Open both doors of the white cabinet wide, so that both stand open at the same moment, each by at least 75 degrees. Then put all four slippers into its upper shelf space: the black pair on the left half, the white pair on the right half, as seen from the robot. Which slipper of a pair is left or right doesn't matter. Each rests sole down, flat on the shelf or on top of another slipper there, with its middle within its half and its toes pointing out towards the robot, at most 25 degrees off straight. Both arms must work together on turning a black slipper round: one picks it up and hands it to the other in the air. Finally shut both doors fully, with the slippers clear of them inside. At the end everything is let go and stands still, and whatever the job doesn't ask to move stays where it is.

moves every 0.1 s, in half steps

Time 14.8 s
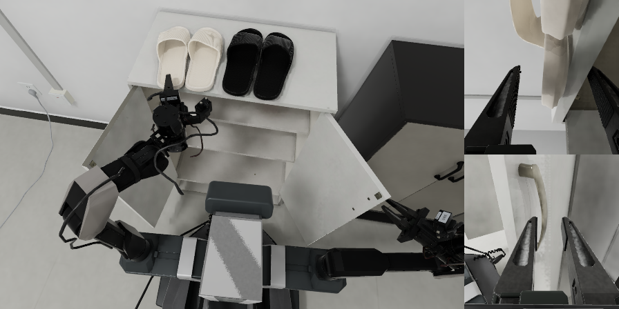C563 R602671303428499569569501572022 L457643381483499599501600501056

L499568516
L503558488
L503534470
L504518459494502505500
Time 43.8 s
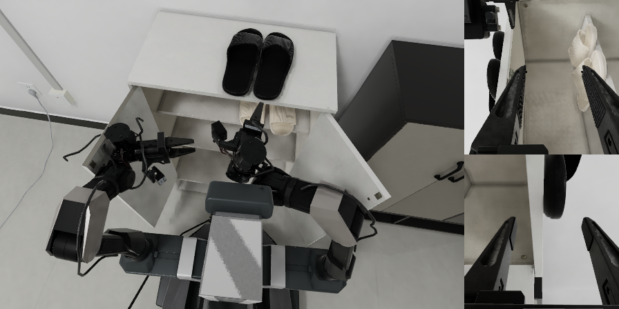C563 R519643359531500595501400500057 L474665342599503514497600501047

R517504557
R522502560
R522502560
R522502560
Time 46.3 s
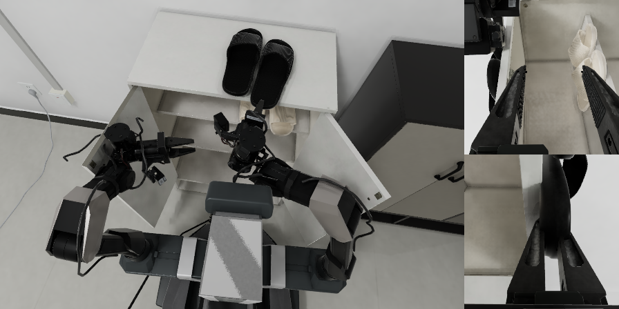C563 R521642364532501595498400501010 L474665343599503516497600500047

R499448494 L521500486500486500500
R520426482504494504491 L511498471500482498500
R544424472506486503491 L495498462501480494500
R547436464506474503491 L475500466501482492500
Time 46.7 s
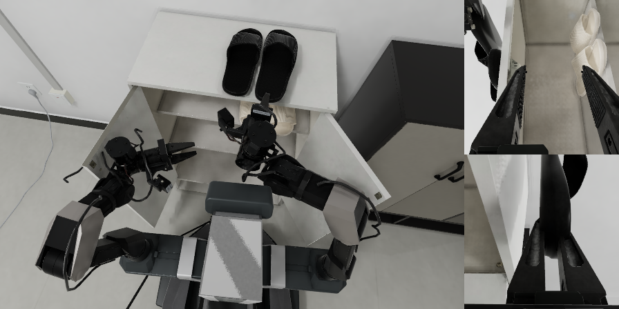C563 R524632361525500597498400500010 L474665339596501529499600500047

R542444458507468505491 L465502471501488494500
R532460457504464504491 L475504486500492498500
R524470458504464502491 L489502495
R522480458504464502491
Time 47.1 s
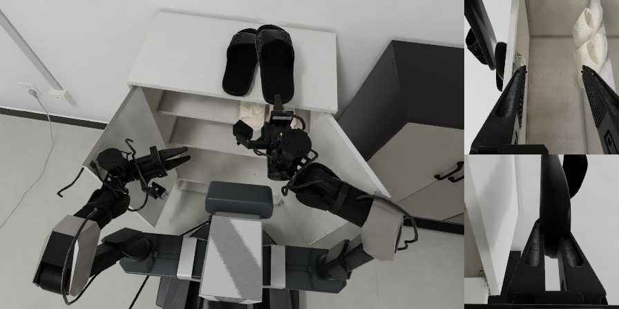C563 R527626354500498600499400498010 L471665336594498534501600501047

R520486458504464504491
R518494458502462502491
R518496460502464502491
R518500460502466504491
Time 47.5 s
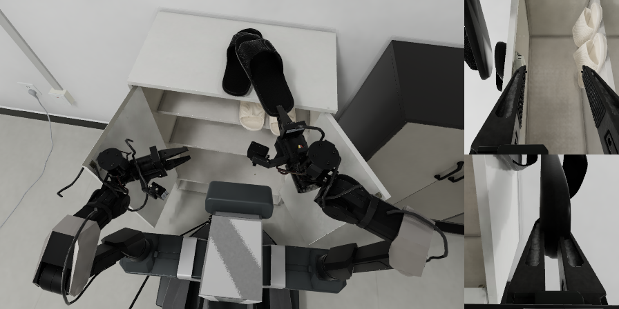C563 R527627346472498596499400497010 L471665336594499534501600501047

R516504460502466504491
R516510458502464502491
R516514458502466502491
R516518456502468504491
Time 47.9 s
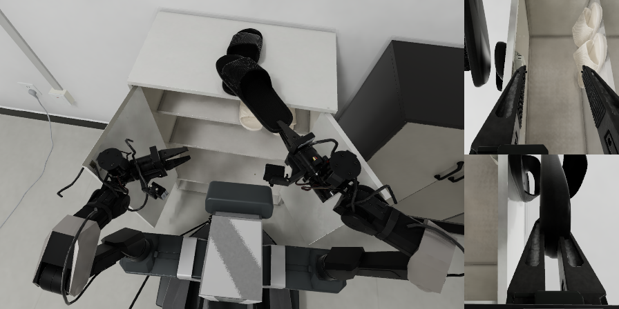C563 R527631338447499585499400498010 L471665336594499534501600501047

R514520457502466504491
R514526455502466504491
R516530456502468504491
R516542456500468502491
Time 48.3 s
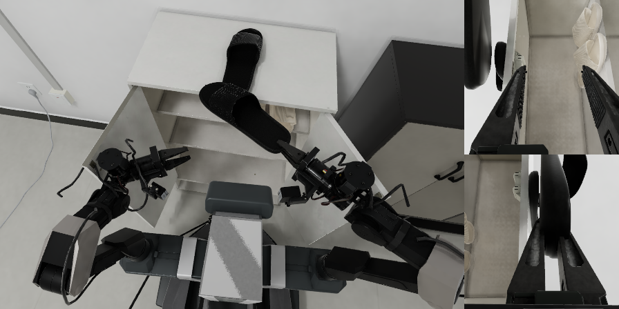C563 R527639329426499567500400499010 L471665336594499534501600501047

R516554458500468500491
R518570458500468500491
R520582460498468498491
R523584468498474496491
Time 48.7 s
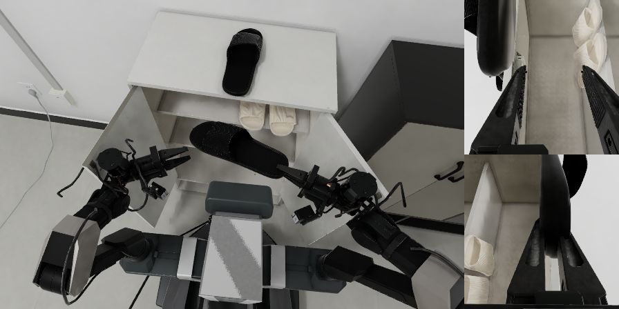C563 R528654319411501545499400501010 L471665336594499534501600501047

R522578476500480496491
R516560482502486498491
R513548489502490498491
R510524497
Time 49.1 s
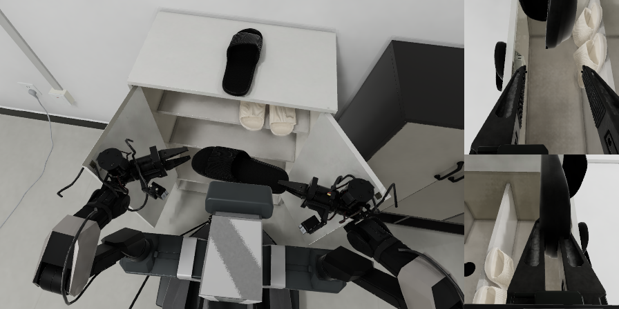C563 R531665315406504534497400502010 L471665336594499534501600501047

R506506503
R502496504
R500496502
R500496502
